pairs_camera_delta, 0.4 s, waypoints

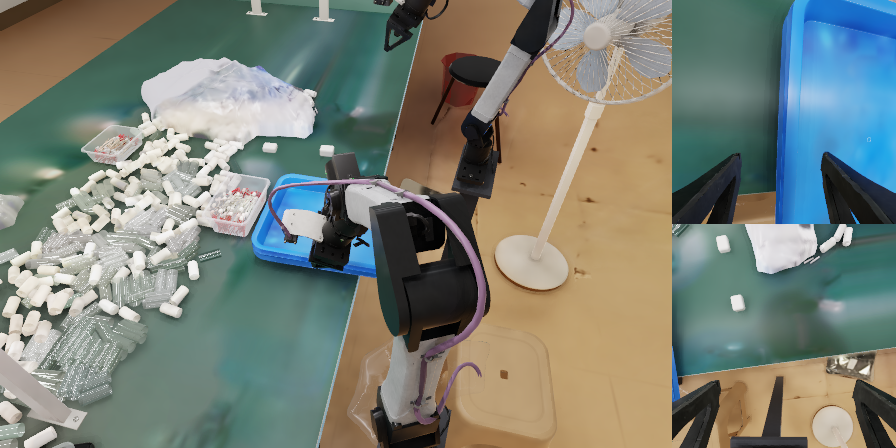R 147 -471 1085, -43 51 75, 35 -67 65, 90. L -32 54 847, -37 40 84, 15 -87 48, 54. Camera 750, 0 -70 -71

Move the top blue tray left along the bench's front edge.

L: position x=-15 y=+17 z=+45 rotation rx=+6.4 ry=+1.6 rz=+1.5 grip=-1
